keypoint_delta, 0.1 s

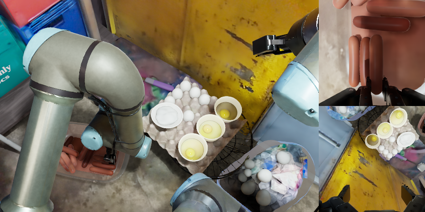R 263 505 400, -1 88 48, -100 2 -7, 87. L -185 1200 372, -7 94 -35, 18 35 92, 21. Camera 1232, 1 89 46, 100 -1 0

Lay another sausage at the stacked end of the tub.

L500502500501502505499497494
